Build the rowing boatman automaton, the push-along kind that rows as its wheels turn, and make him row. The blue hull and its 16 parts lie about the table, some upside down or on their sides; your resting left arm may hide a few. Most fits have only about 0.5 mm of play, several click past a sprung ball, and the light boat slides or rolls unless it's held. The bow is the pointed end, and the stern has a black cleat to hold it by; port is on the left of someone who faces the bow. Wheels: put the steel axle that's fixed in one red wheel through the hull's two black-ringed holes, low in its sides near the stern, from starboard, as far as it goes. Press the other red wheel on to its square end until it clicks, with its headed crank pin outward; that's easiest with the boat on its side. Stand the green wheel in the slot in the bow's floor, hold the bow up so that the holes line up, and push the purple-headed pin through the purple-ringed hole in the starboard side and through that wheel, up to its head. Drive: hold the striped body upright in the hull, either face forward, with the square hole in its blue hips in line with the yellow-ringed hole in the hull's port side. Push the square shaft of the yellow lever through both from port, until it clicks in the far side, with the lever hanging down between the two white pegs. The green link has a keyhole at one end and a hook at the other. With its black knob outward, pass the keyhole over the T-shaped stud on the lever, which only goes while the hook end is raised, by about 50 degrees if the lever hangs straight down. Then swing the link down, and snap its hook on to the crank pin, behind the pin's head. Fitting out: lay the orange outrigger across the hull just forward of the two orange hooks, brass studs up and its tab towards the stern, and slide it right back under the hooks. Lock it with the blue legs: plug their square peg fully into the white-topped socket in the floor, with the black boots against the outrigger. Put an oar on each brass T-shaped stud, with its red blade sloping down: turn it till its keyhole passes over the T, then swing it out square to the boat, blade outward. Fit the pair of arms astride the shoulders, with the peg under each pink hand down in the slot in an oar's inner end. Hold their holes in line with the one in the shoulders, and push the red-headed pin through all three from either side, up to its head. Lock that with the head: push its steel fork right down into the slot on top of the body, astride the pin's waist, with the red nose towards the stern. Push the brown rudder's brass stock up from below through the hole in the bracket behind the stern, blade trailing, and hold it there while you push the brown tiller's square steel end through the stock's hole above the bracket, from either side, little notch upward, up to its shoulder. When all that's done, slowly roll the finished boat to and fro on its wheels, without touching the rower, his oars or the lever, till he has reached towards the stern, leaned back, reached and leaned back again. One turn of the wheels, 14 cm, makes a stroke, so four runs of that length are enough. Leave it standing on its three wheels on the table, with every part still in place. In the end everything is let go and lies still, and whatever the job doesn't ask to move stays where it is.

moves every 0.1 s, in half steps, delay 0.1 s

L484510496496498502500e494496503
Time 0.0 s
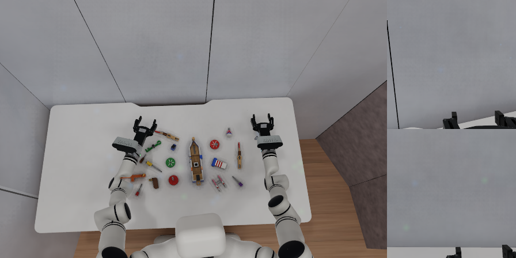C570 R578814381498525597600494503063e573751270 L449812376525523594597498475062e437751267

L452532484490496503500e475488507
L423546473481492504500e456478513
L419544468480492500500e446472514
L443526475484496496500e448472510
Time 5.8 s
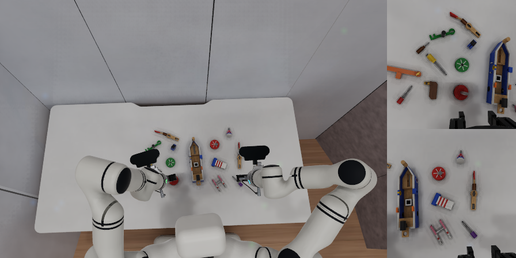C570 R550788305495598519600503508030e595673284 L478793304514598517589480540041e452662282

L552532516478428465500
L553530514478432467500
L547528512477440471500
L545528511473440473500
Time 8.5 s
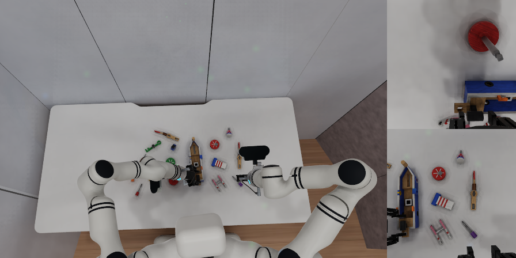C570 R550788305495598519600503508030e595673284 L506822312550586506488500599041e432711292

L502504500
hold
hold
hold
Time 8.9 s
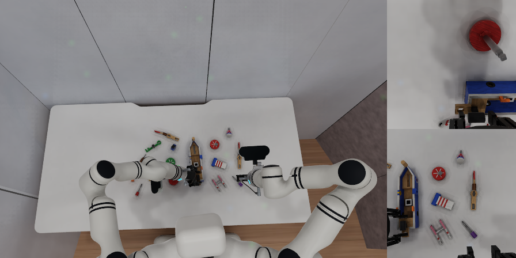C570 R550788305495598519600503508030e595673284 L506823312550586506488500599041e432712292

L500500500502502500468
L500500500502502500468
L500500500500500500480
L500500500500500500486
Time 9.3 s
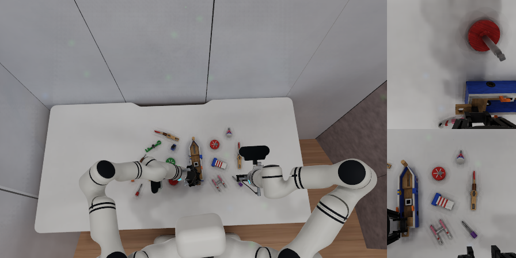C570 R550788305495598519600503508030e595673284 L506823312550586506489499599024e432712292

L500500500500500500486
L500500500500500500486
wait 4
L500494500
L500488500
L500476502502502500490
L498464504
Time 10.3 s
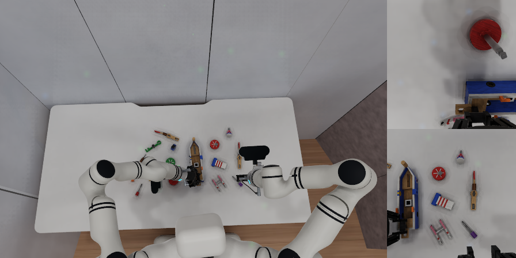C570 R550788305495598519600503508030e595673284 L506822311550586505489500599024e432710292

L490458503508516497490
L481456504517530496490
L468462502521538494490
L464464496525546493490
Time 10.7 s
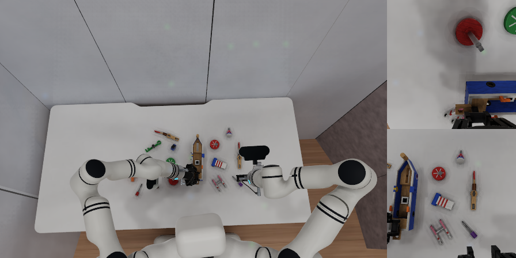C570 R550788305495598519600503508030e595673284 L504813310553585503512488599024e424707289

L460468497527544493490
L458472495529544493490
L460474497531542494490
L460476495533540494490
